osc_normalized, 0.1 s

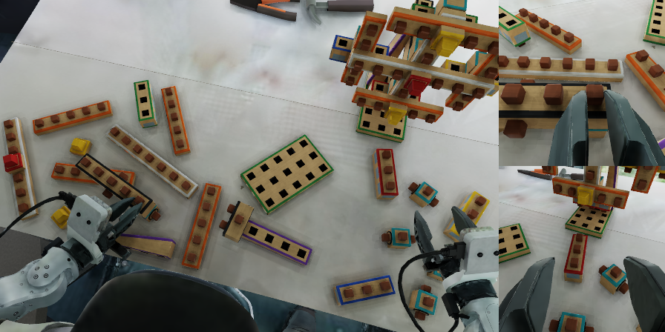R 295 -277 143, 91 30 -28, 33 -94 5, 54. L 215 203 78, 86 -32 -40, -36 -93 -2, 13. Camera 90 -33 687, 37 9 -92, 24 -97 0

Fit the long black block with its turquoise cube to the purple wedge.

[-0.005, 0.046, 0.009, -0.057, -0.073, 0.068, -0.63, 0.000, -0.051, 0.047, -0.007, -0.085, -0.077, 1.00]
